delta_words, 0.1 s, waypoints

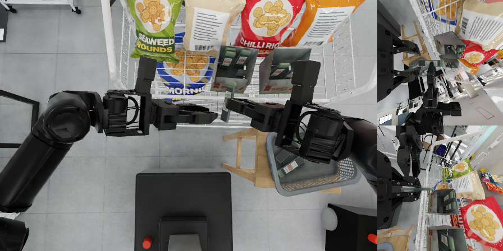R 131 573 132, -47 77 43, 88 47 10, 9. L 78 578 99, 87 47 11, 47 -77 -44, 43. Camera 697, 3 99 11, 100 -3 0

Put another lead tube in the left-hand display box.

R left 3 up 2 away 3 tipaway 1 close 9 L right 1 down 1 away 1 tipaway 0 open 1
